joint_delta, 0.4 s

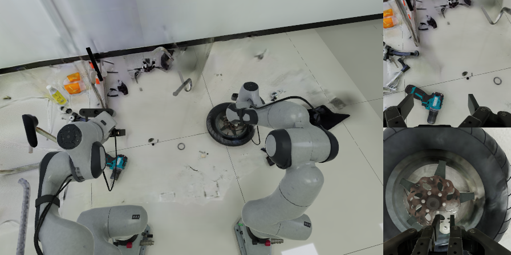R joints -14 21 18 -123 -11 142 19, 575 -270 87, 1 -2 -100, -13 -99 2, 19. L joints 4 -65 5 -162 1 126 7, 353 356 392, 50 -1 -87, 0 -100 1, 87. Camera -99 34 1256, 48 -3 -88, -1 -100 2

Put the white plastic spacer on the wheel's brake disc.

R489523504519509496465481
